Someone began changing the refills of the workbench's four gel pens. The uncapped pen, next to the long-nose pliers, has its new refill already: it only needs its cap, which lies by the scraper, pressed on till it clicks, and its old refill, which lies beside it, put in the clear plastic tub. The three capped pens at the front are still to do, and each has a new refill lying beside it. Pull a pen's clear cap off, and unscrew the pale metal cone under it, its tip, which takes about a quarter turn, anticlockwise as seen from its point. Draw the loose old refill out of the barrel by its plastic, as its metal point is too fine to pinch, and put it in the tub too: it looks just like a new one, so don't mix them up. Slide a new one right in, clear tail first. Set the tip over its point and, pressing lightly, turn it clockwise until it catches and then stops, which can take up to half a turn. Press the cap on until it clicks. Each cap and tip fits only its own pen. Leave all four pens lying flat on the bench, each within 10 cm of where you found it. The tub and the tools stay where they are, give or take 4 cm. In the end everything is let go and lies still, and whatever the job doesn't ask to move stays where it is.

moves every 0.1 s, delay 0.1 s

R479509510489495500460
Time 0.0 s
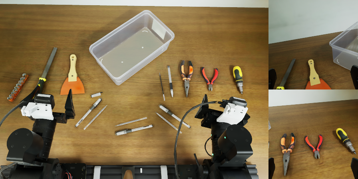C569 R571648298523531592597500475093 L440638303506510599599511492093

R458518519479490501460
R445520525472488502460
R447505530476492503466
R445498536479492505477
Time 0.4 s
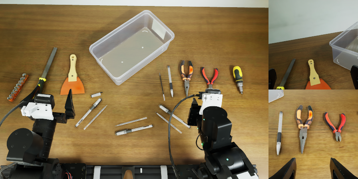C569 R557661302511560579599493492035 L440638303506510599599511492093

R440500538479491506494
R439505535478490507500
R439507532478489508500
R454512524487492508500
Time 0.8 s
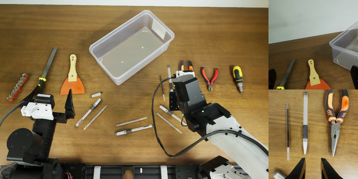C569 R539669313503585552599492507020 L440638303506510599599511492093

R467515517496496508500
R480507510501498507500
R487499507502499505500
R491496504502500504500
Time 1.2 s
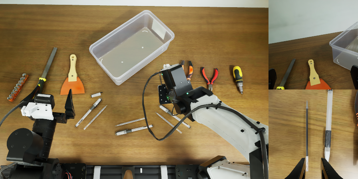C569 R534674316497588548599497510020 L440638303506510599599511492093

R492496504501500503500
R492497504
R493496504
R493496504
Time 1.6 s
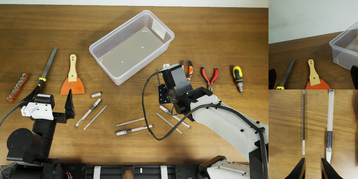C569 R533674316497588548599498510020 L440638303506510599599511492093

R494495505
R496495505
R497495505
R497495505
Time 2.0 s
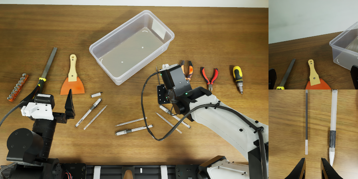C569 R532674316495588548599499511020 L440638303506510599599511492093

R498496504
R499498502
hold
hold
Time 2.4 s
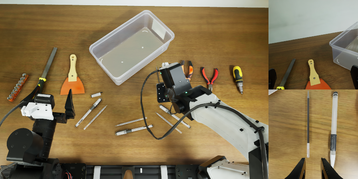C569 R531673317495587549599500510020 L440638303506510599599511492093

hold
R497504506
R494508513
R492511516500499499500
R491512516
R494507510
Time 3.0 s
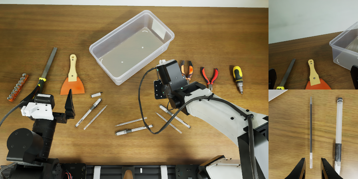C569 R529675322495587549599500511020 L440638303506510599599511492093

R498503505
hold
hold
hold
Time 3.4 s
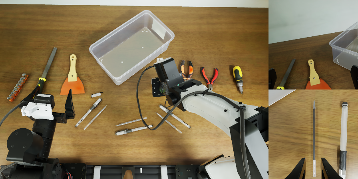C569 R528677324495587549599500511020 L440638303506510599599511492093

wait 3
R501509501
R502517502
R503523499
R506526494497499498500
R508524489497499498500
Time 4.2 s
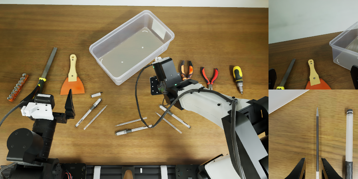C569 R526679327493585552599501511020 L440638303506510599599511492093

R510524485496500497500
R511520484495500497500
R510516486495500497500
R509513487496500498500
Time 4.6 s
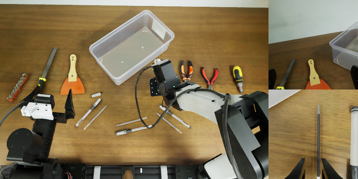C569 R526682327493585552599501512020 L440638303506510599599511492093

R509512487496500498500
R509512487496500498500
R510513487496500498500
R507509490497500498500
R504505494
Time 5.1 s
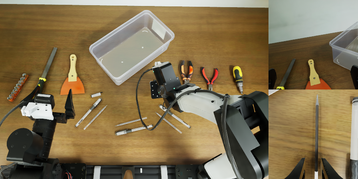C569 R527684325494586550599500513020 L440638303506510599599511492093

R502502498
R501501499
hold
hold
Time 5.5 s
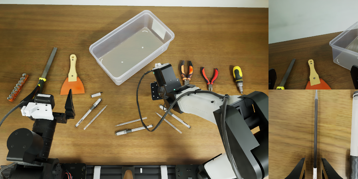C569 R528685324494587550599499513020 L440638303506510599599511492093

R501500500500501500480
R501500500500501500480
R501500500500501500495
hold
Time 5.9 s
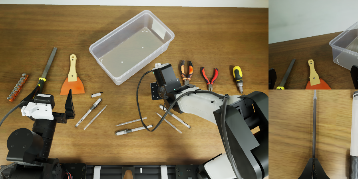C569 R528685324494587550599499513002 L440638303506510599599511492093

hold
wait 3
R501479500
R501458499
R498436504
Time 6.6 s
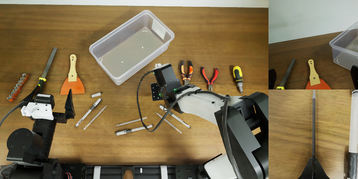C569 R529685321496589546599497513002 L440638303506510599599511492093

R491420517507500504499
R488434522510500506499
R490458519509500505499
R494479511505500503499
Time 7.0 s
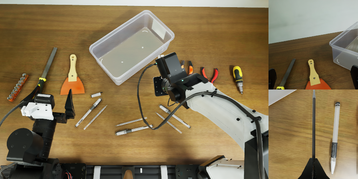C569 R529669321496589546599497513002 L440638303506510599599511492093

R495484508504500503499
R495483509504500503499
R495483509504500503499
R495484509504500503499
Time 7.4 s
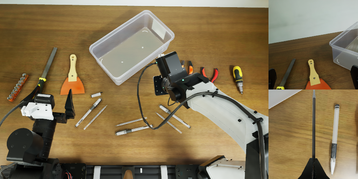C569 R529667322496589546599498513002 L440638303506510599599511492093

R495487507504500503499
R497492503
R498496501
R499498501
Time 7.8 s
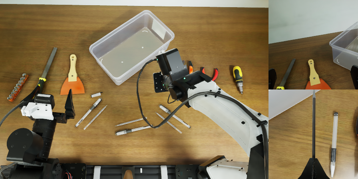C569 R528665324495587549599499513002 L440638303506510599599511492093

hold
hold
R500474500
R500448500
R496432506
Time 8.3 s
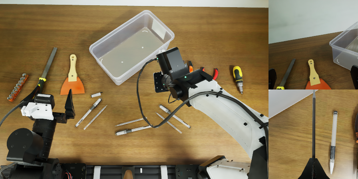C569 R528661322495588547599498513002 L440638303506510599599511492093

R492431511504502501499
R477466525501507500499
R464496539500513499499
R453523547496517498499
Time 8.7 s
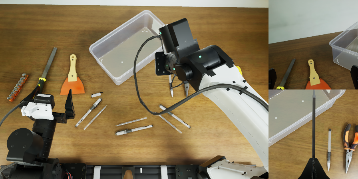C569 R524638330493585553600502509002 L440638303506510599599511492093

R454533546495520497499
R454526549498522498499
R454521550499522498499
R465533537494518498499
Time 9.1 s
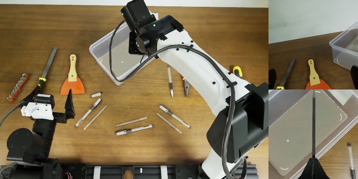C569 R507643347502587549600502492002 L440638303506510599599511492093

R477546524489514499499
R490559509482508500499
R494565502478504502499
R497570497474501503499
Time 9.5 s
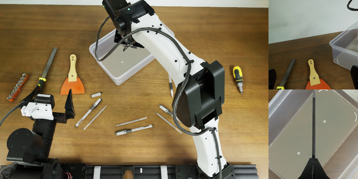C569 R499655356507593536598501479002 L440638303506510599599511492093

R499572497473501503499
R498555496481500502499
R496537495489499502499
R497519494494498501499
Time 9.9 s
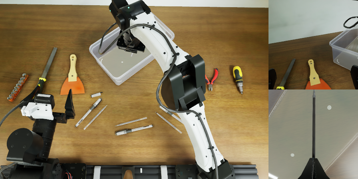C569 R500670356504598518597500477002 L440638303506510599599511492093

R498513495496498499499
R499513495496498498499
R500514495497498498499
R501517495496499498499
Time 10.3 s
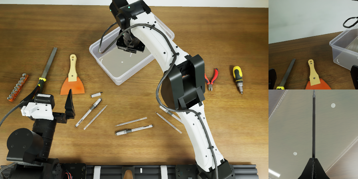C569 R499669356502599517597502477002 L440638303506510599599511492093

R502517495496499497499
R502516495496499497499
R502509496498499498499
R501500498
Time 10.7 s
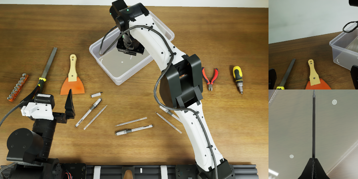C569 R499674356503599514597500477002 L440638303506510599599511492093

R502497498
R501495500
R500494500
R500494501
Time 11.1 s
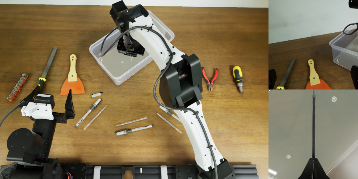C569 R500675355504599512597499478002 L440638303506510599599511492093

R500493501
R499493502
R500493502
R499492502
